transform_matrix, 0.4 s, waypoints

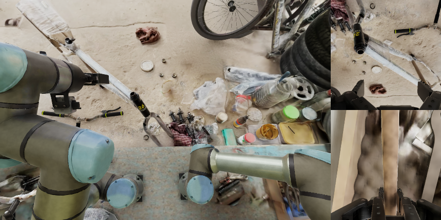R -74 -982 264, 0 0 -100, 98 21 0, 23. L 370 225 692, 49 -3 -87, 1 100 -3, 88. Camera 77 1 1135, 38 -4 -93, -4 -100 3
right matrix: -0.207 0.978 -0.004 -0.074 0.978 0.207 0.001 -0.982 0.002 -0.003 -1.000 0.264; gripper: 0.023
left matrix: -0.871 0.010 0.491 0.370 -0.005 1.000 -0.029 0.225 -0.491 -0.028 -0.870 0.692; gripper: 0.088

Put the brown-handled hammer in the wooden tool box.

right matrix: -0.207 0.978 -0.004 -0.074 0.978 0.207 0.002 -0.981 0.002 -0.003 -1.000 0.251; gripper: 0.000
